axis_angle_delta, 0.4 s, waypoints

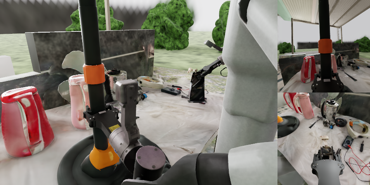R 284 -367 200, 68 40 -61, 50 -87 -1, 53. L 366 344 240, 93 -32 18, -32 -95 0, 44. Camera -23 659 473, 55 -76 -35, -81 -59 -1

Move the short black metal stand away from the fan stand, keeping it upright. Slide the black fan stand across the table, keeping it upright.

right position: -5.6 -9.4 0.0; rotation: 0.00 -0.04 -1.00 15.0; gripper: 1.4
left position: -2.1 -4.7 0.0; rotation: -0.03 0.00 1.00 11.0; gripper: 0.0
